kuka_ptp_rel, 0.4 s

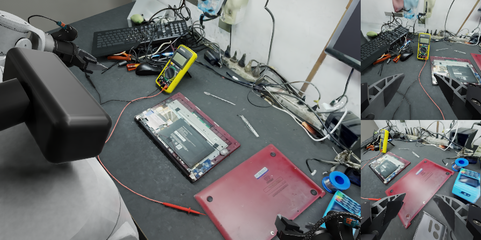R joints -113 -40 111 -125 36 59 42, 353 -228 146, 43 54 -72, 62 -76 -20, 67. L joints 146 -62 -166 -131 -49 59 -35, 252 470 229, 75 -2 -66, 3 -100 7, 67. Camera 52 -185 713, 40 49 -77, 77 -64 0

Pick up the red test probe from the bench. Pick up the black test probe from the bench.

R: PTP_REL {A1 24.25, A2 12.08, A3 -31.36, A4 0.49, A5 4.53, A6 0.21, A7 -1.82}
R: GRIP(54.8)
L: PTP_REL {A1 0.84, A2 1.87, A3 6.18, A4 0.38, A5 -26.46, A6 -0.02, A7 40.19}
L: GRIP(55.2)
